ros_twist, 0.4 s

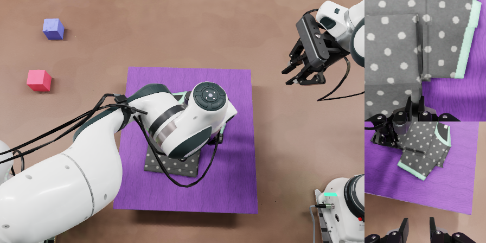R 301 -280 303, -8 43 -90, 98 19 0, 32. L 159 -38 134, 1 1 -100, -17 -99 -1, 12. Camera -96 7 1032, 34 1 -94, 0 -100 -1

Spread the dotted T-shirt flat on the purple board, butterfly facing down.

right_twist: {linear: {x: 0.001, y: 0.001, z: 0.000}, angular: {x: 0.00, y: 0.00, z: 0.00}}
right_gripper: {position: 0.032}
left_twist: {linear: {x: -0.001, y: 0.000, z: 0.000}, angular: {x: 0.00, y: 0.00, z: 0.00}}
left_gripper: {position: 0.000}
